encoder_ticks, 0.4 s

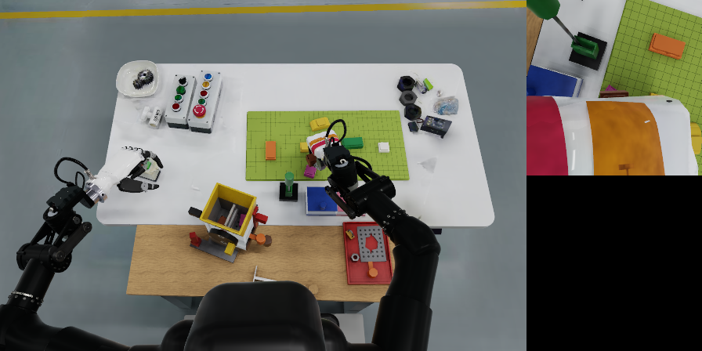R joints 75 -15 -2 50 -79 15 -15, 569 -148 101, -8 39 -92, 96 29 4, 30, tips -71 110 181, -80 169 201, -69 120 145, -87 120 134, -108 124 127. L joints -32 59 -51 -82 80 -13 -16, 453 263 227, -6 -83 -56, 99 -12 6, 46, tips -1 135 173, 3 202 183, 17 144 132, 32 153 122, 53 161 116. Camera 19 -29 1207, 41 2 -91, 2 -100 -2
2903,1875,2028,2621,1146,2214,1874,30,-71,110,181,-80,169,201,-69,120,145,-87,120,134,-108,124,127,1689,2720,1469,1111,2962,1901,1863,46,-1,135,173,3,202,183,17,144,132,32,153,122,53,161,116

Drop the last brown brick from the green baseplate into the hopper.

3029,1868,2044,2652,1158,2353,1989,16,-71,110,181,-80,169,201,-69,120,145,-87,120,134,-108,124,127,1689,2720,1469,1111,2962,1901,1863,50,-1,135,172,3,202,183,17,144,132,32,153,122,53,161,116
